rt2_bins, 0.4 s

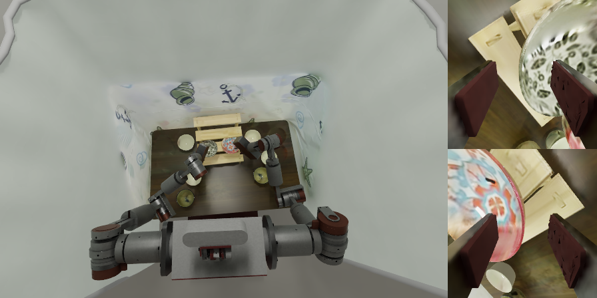R 484 -126 173, 23 33 -92, -59 -70 -40, 40. L 453 88 181, 34 -12 -93, 83 -43 36, 41. Camera 74 -34 1425, 32 0 -95, -4 -100 -1

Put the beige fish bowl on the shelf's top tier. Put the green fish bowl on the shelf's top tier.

0 111 106 157 128 128 128 127 104 140 157 128 128 128 127
